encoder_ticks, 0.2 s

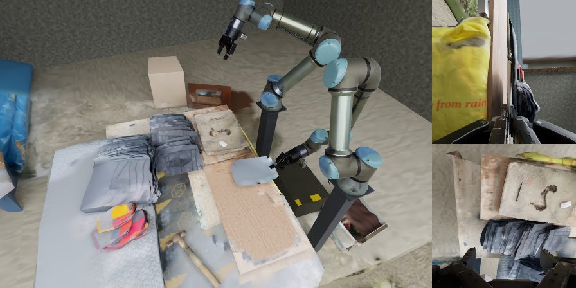R joints 46 -126 110 -96 -70 -40, 381 -442 422, 49 2 -87, 0 100 2, 87. L joints -15 -61 150 -107 -21 -69, 331 137 30, 99 9 -10, 11 -5 99, 5. Camera 959 823 1057, -28 -66 -70, -92 40 0
2566,616,3304,954,1253,1596,87,1875,1349,3750,834,1807,1266,5

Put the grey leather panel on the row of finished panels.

2566,616,3304,954,1253,1596,87,1875,1283,3751,898,1807,1266,0
